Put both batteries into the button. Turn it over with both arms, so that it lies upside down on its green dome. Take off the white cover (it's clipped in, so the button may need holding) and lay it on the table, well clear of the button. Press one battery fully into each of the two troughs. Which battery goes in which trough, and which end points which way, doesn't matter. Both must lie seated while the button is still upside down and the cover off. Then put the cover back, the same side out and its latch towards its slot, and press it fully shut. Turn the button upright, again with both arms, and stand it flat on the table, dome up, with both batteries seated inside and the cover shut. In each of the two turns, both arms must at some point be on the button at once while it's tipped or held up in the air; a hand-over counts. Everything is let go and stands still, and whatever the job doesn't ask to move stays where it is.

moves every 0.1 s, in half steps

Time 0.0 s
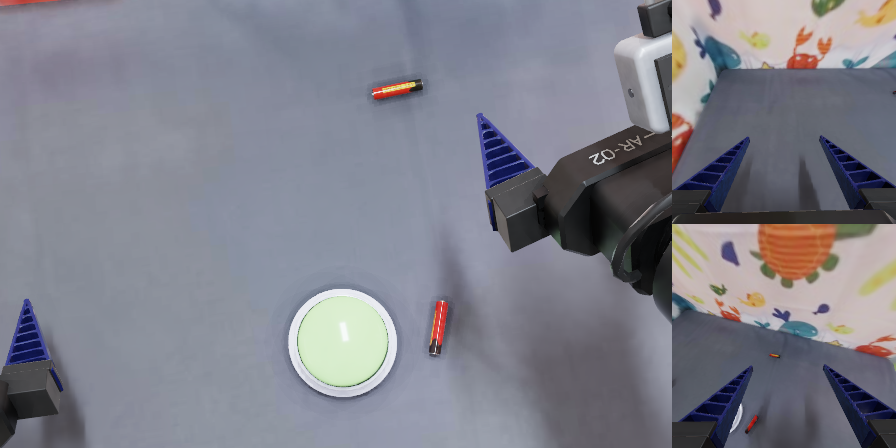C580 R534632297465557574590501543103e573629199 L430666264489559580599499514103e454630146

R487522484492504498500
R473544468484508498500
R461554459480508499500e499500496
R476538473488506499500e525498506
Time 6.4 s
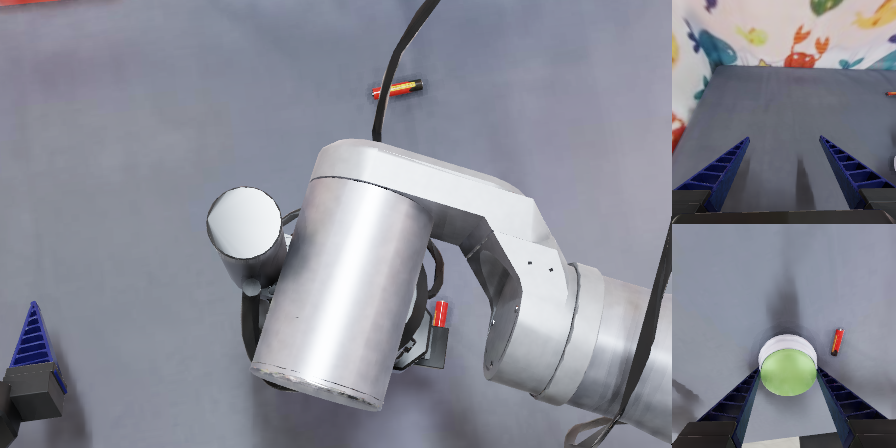C580 R502680260498600500599502485077e563606241 L432666264493560580599493514103e452629146

R494436507505502512490 L513486497501498478500e454492493
R492444506505504520490 L517486496501498473500e443488490
R489446510509506531490 L528486497500502467500
R489450512510508533490e576496494 L528484497499500465500
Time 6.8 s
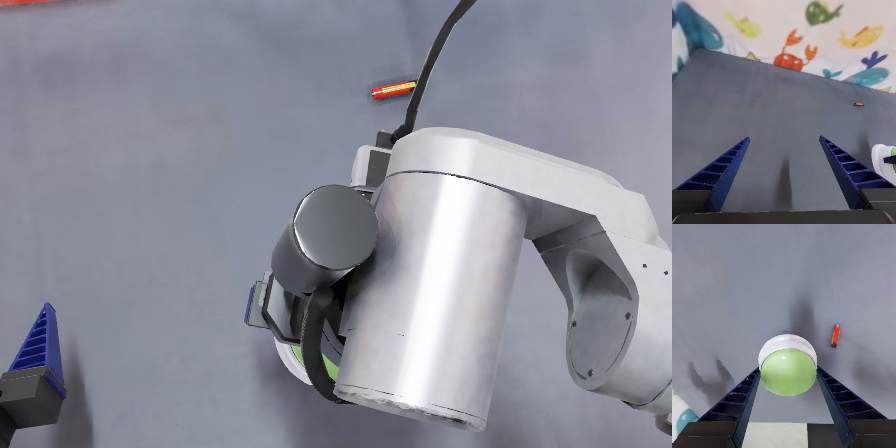C580 R500668262481598506596520482077e573605241 L437663263507560580594470515103e444628144

R488452507510508533490e571498487 L522484495499498463500
R489456510510506533490 L524484496499498463500e463488491
R487462509510508535490 L522486493499498465500e461486490
R489466512510508533490 L526488494501500465500
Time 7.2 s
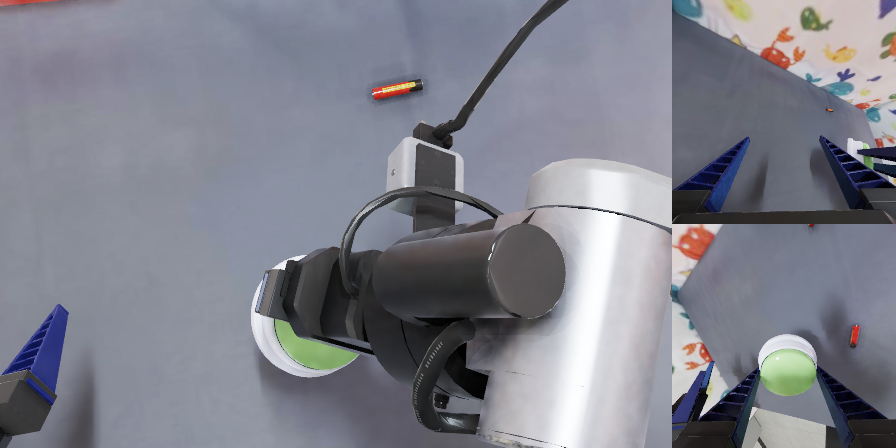C580 R497660263458590514587544479077e587607236 L443659262523556580582445515103e439626144

R489468510510508533490 L524488494499498463500
R489470512510508533490 L523490491499498463500
R491472510510508533490 L523490491499498465500
R491474512510508533490 L525492492499498465500
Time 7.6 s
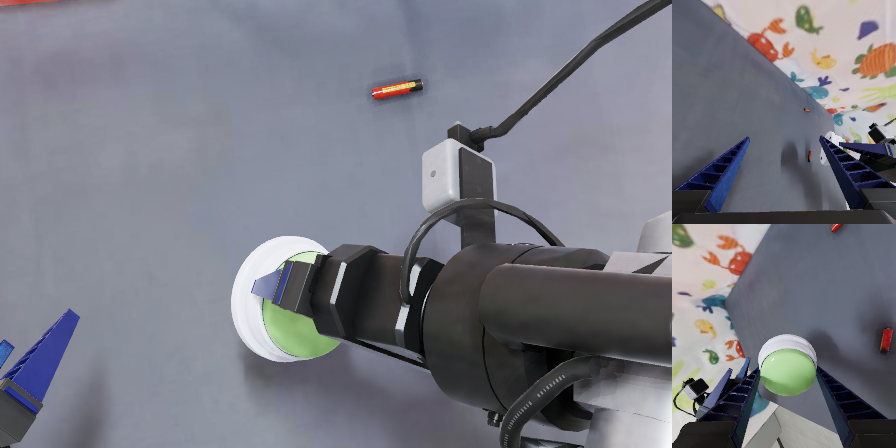C580 R494654266438575523572566478077e597610226 L449656260537547580563424516103e439626143

R491476512510508533490 L527492492499500463500e495498495
R493476513510508533490 L527494492497500462500e495498495
R493476511508508533490 L527496492497498462500
R493476513508508533490e514518444 L531494491499498463500
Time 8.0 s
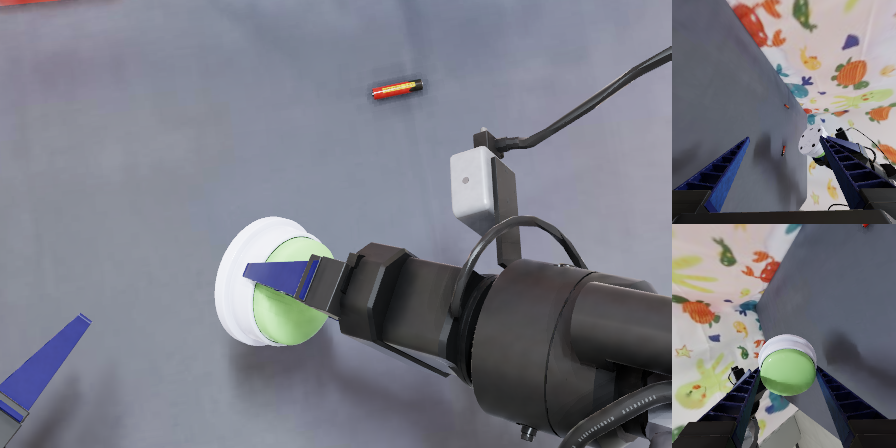C580 R491649268423555531552583481077e603613216 L456653259549535580539409516103e439626143

R492478515508508533490e509518449 L529496491499498463500
R498490510504506517490 L529498493497498462500
R503500505 L529498493497500462500e505500497
R501496502 L531498491499500463500e503500497
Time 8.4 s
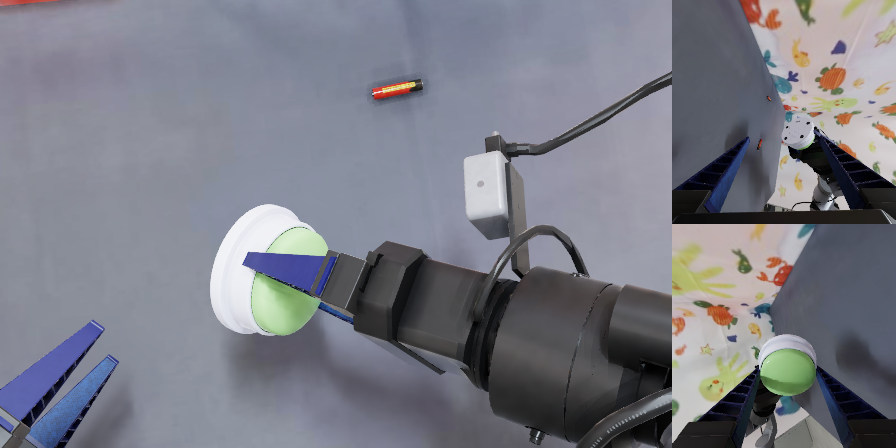C580 R490648269418546535542589482077e604615210 L462651258556520580512402517103e443627143

R500496502 L532504489499500465500
R500496502 L533502490497498462500
R500496502 L533500492497498462500
L531502491499500465500e508502500
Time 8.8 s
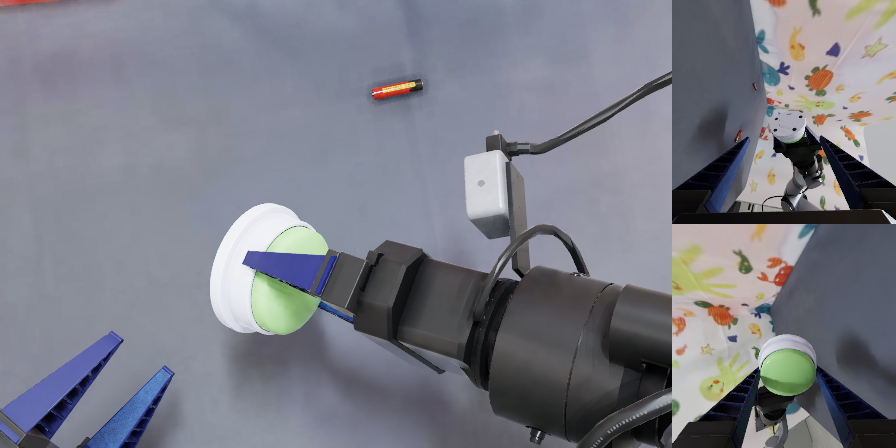C580 R490647269418546535542589482077e604615210 L469650256559505580484403517103e448628143

L526502494499500471500e496500499
L522506495497500479500
L513502497499500487500
L511500497500500490500
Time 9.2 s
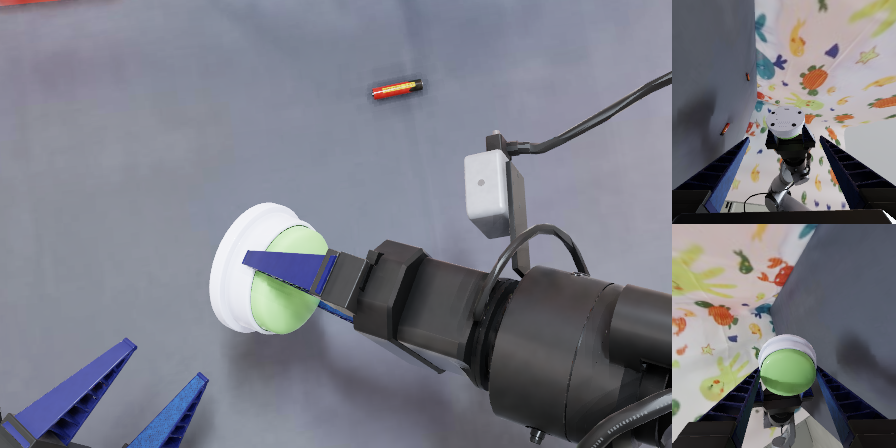C580 R490647269418546535542589482077e604615210 L473651255559497581471406518103e448628143

L511498497499500487500e490498500
L513498497500500485500e486496499
L516504496499500487500
L515502498499500487500
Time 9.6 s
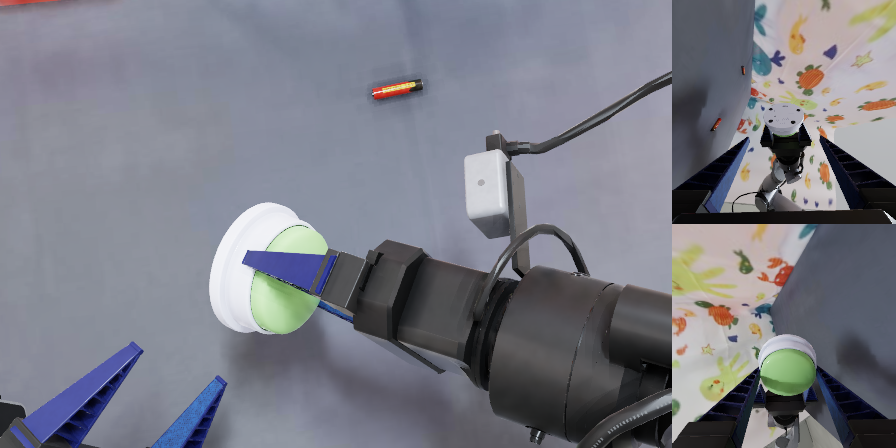C580 R490647269418546535542589482077e604615210 L475650255558491581461410518103e448628143

L511500499500500490500
L506500500e489498501
Le485498500
hold
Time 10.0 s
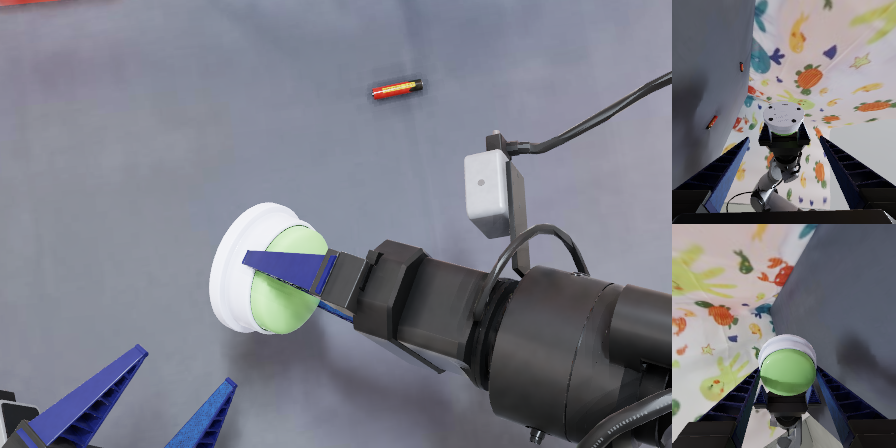C580 R490647269418546535542589482077e604615210 L476650254558489581458411518103e447628143

hold
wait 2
R500500500514494495490 L504498507
R500500500525486490490 L509498515
R499500496528482488490 L512498517
